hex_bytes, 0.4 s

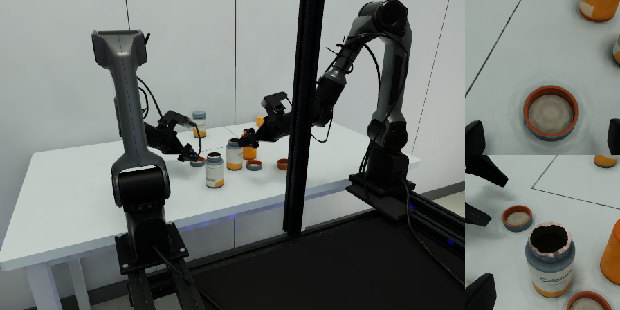R 56 334 894, -67 51 55, 64 1 77, 87. L -143 397 935, 58 60 55, 67 2 -74, 87. Camera 446, 0 40 92, 100 0 0

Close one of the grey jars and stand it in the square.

7F07D38237D880F7ED2587EC7FE81E7BF82381B226
